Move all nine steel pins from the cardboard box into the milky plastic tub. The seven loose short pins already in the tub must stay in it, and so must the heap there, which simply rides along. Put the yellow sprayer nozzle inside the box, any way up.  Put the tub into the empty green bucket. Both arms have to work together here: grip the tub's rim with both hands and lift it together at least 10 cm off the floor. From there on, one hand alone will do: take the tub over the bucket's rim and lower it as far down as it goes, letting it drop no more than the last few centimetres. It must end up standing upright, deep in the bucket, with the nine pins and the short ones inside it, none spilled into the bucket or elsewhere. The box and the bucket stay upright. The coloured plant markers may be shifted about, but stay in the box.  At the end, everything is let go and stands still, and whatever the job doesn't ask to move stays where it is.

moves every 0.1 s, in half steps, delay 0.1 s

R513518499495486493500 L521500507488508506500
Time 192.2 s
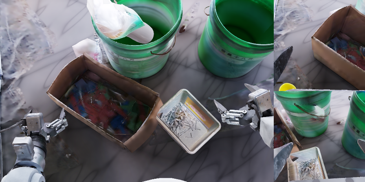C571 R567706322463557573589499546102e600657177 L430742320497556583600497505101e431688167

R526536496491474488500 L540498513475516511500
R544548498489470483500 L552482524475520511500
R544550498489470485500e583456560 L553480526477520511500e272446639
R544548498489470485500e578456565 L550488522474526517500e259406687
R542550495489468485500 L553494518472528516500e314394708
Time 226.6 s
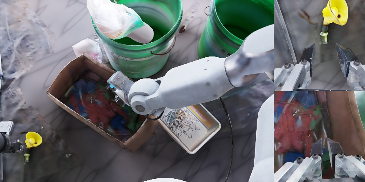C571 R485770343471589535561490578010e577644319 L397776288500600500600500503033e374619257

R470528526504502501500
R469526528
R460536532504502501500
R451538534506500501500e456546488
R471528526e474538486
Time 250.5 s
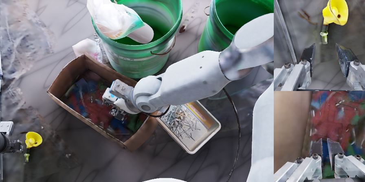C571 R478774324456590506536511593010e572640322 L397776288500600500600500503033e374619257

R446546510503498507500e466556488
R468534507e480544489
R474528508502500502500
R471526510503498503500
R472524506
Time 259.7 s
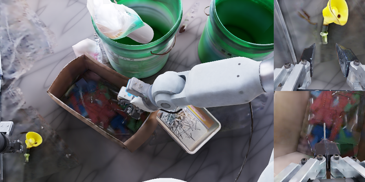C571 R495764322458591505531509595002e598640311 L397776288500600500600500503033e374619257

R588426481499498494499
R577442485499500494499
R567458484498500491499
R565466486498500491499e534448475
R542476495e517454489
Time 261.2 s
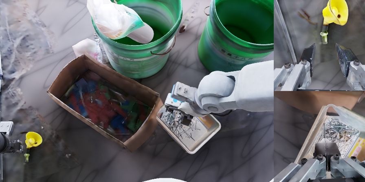C571 R536759313478598500530507595002e615620302 L397776288500600500600500503032e374619257

R531574491499500494499e464522531
R526552494499500494499
R524552493
R522562495498502498499
R528570492
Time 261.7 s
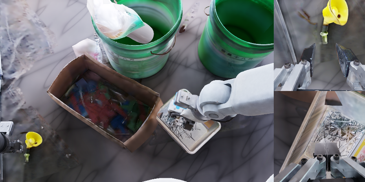C571 R541773312479598500530506595002e610625306 L397776288500600500600500503032e374619257

R522552495
R519542496501500496499
R515540497
R513538497
R513532499
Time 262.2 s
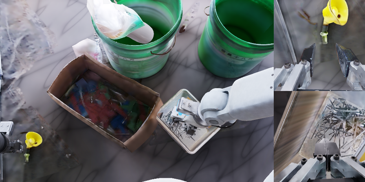C571 R545785310481598500531506595002e606632308 L397776288500600500600500503032e374619257

R510524500498500498499
R508520502
R506516501
R504514499
R504514499
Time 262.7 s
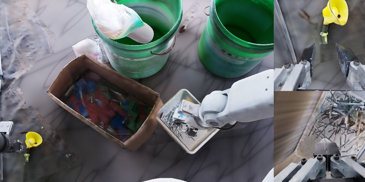C571 R547790309482598499531507595002e604636308 L397776288500600500600500503032e374619257

R504514501
R502514500
R500508502
hold
hold
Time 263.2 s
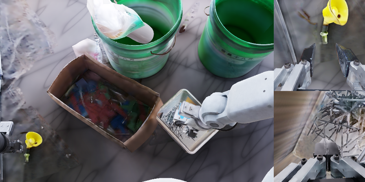C571 R548792309482598499531507595002e603637309 L397776288500600500600500503032e374619257

hold
R479460503500500498514
R458420503499498496509
R441396507498498498506
R443396508
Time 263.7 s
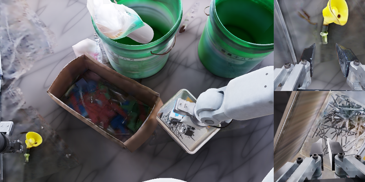C571 R543783309485599498530507595010e604632309 L397776288500600500600500503032e374619257

R443398506498500500500
R446398504498500498500
R437402508498498498500
R429406506498498498500e463446527
R423440507499496496500e433460542
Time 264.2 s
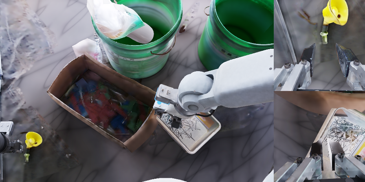C571 R530758310489599495531509595010e602620311 L397776288500600500600500503032e374619257

R424472508499494494500
R431490505497496493500
R431502507
R431514507499498496500
R436520502497498493500e398498532
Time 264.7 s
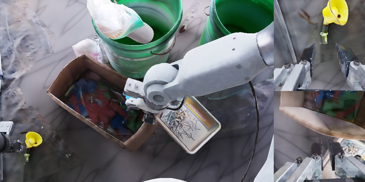C571 R511753310493599492529509595010e584617321 L397776288500600500600500503032e374619257

R450538503e406506524
R470558506
R478570497499500496500
R486544497e443512508
R488544499e441506505
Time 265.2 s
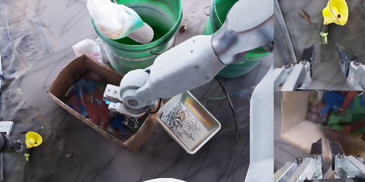C571 R499764309495599491528510596010e564623326 L397776288500600500600500503032e374619257

R491558504
R491566496
R493546494
R492536498e462518497
R492536500500500498500e460516497
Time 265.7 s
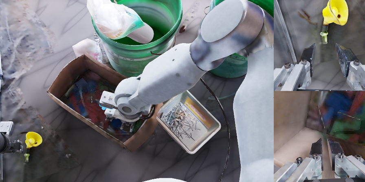C571 R496775308496599491528510596010e555629326 L397776288500600500600500503032e374619257

R498534498
R498530498
R497524497
R496518499
R498516500
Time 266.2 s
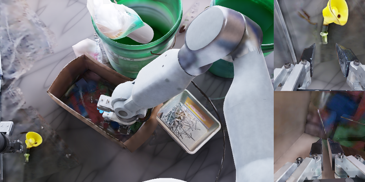C571 R494782308497600491528510596010e548633325 L397776288500600500600500503032e374619257

R500514500
R500514500
R498514500
R498512500
R500508500
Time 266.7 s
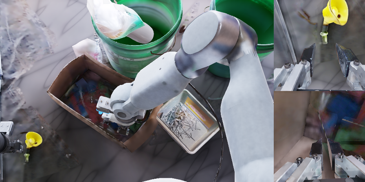C571 R493786308497600491528510596010e547636324 L397776288500600500600500503032e374619257

R502504500
hold
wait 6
R493516503
R489528504498502500500
R491526502
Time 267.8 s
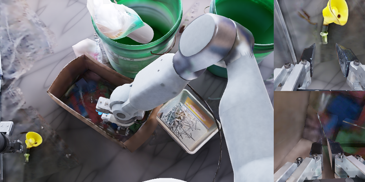C571 R492788308497600491528510596010e546638324 L397776288500600500600500503032e374619257

R497522503
R500520500
R500518498
R500516498
R500508500
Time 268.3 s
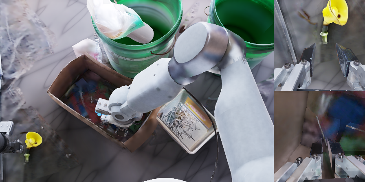C571 R491793308497599490528510595010e543642322 L397776288500600500600500503032e374619257

R500508498e507514495
R498512500e507518495
R500508500
R505506503
R503508505
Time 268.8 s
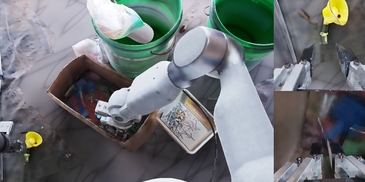C571 R491796307497599490528510596010e543646321 L397776288500600500600500503032e374619257

R503506503
R502502502
R502502502
R502502502
R502502502
R502504502
R502504502
R502502502
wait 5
R502504502
R502506502
R502504502
R502504502
R502504502
R502504502
R502504502
R502504502
R502504502
R502504502
R502504502
R502504502
R502504502
R502504502
R502504502
R502506502502502500490
R502506502502502500490
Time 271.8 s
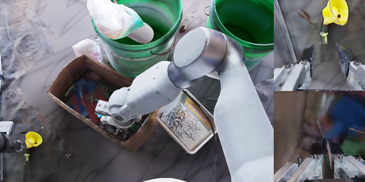C571 R491796308497599490528510595006e544646321 L397776288500600500600500503032e374619257

R500504498
R501504496
R510460500
R520414504
R523386515
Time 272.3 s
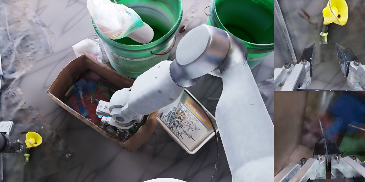C571 R492792307497600491529510595002e546642322 L397776288500600500600500503032e374619257

R519384515
R521384509
R521384509
R511430507
R502474502e502474500
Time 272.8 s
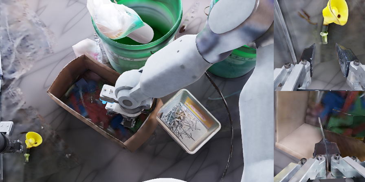C571 R498765311497600491529510595002e557621327 L397776288500600500600500503032e374619257

R503496497e494492501
hold
hold
R499498496
hold
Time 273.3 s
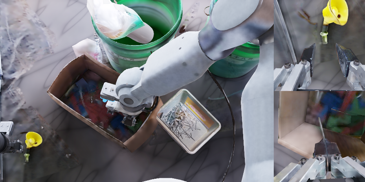C571 R498764311497600491529510595002e558617327 L397776288500600500600500503032e374619257

hold
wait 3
R516458504502500498498
R531414509
R549422511504500499498
R558450507e527424488
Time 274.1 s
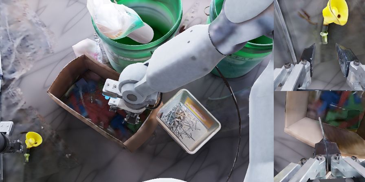C571 R502754312498600492529508595002e562610326 L397776288500600500600500503032e374619257

R566468497502500498498e513430487
R575480503505500497498
R577492497505500497498
R581500494505500497498e523468487
R550500497e494468492
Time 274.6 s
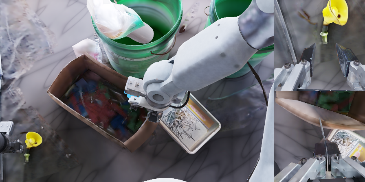C571 R518748312498600496529505596002e570597323 L397776288500600500600500503032e374619257

R554508498
R562518500505500497498
R575524494
R561540491
R553556493e506538508
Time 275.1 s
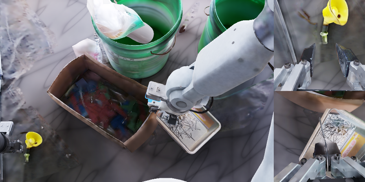C571 R532751311499600499528501596002e573595321 L397776288500600500600500503032e374619257

R548564496502502498498e504548511
R533540501
R527544498
R528558504
R537572498
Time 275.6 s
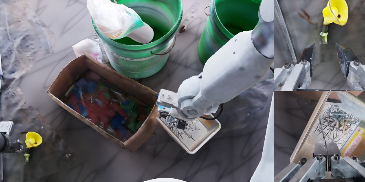C571 R540764311499600500528500596002e574604323 L397776288500600500600500503032e374619257

R527546500
R526546502e516544500
R526558504e519556496
R531566497
R521546499
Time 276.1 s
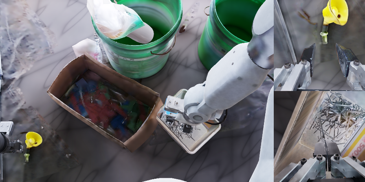C571 R546778310500600500528500596002e576617324 L397776288500600500600500503032e374619257

R520536502
R518536504
R518534502
R516528502
R512524501e512524494
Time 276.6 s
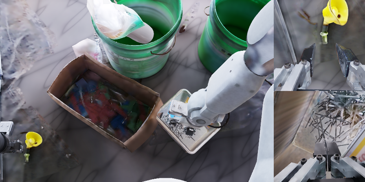C571 R550787310500600500529501596002e576625324 L397776288500600500600500503032e374619257

R510520500e512520494
R510516500
R510514502
R510514502
R510514502
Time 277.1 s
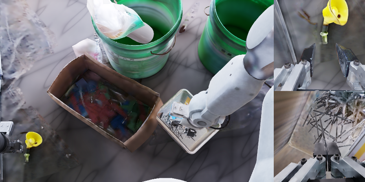C571 R552791310500600500529500596002e577629323 L397776288500600500600500503032e374619257

R508512502
R505506503
R503502503
R502502502
R502502502
R503502503
hold
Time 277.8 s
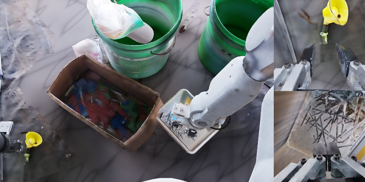C571 R552792310500600500529500596002e577629323 L397776288500600500600500503032e374619257

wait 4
R475462509502490502514
R453424518503482507509
R437404527502478509505
R438406521500478508500e508420500
R438406521500478508500e514424493
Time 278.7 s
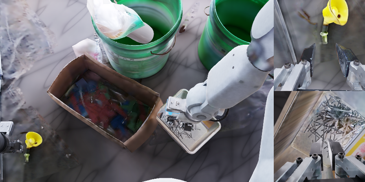C571 R544779314496600501517500599010e576618323 L397776288500600500600500503032e374619257

R436404520502480511500
R433406524502478511500
R433410524502476509500
R430434527504476509500e491454494
R431458525502478509500e490478498
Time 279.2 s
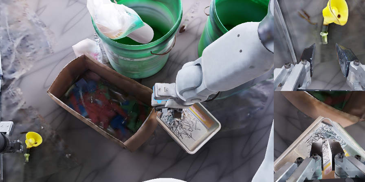C571 R528757320487599500497500600010e576600322 L397776288500600500600500503032e374619257

R438472521502482509500
R436484531505480507500
R430494529505478507500
R427500531504478509500
R458502515503488505500e487512505
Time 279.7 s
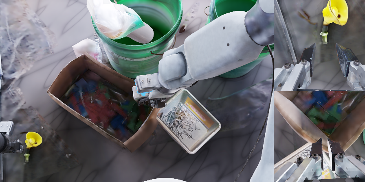C571 R512752326480598499479496598010e570598323 L397776288500600500600500503032e374619257

R462514514503490503500e486524507
R446524512503488507500
R432530519503484507500
R459518511502490502500
R460522512503492503500
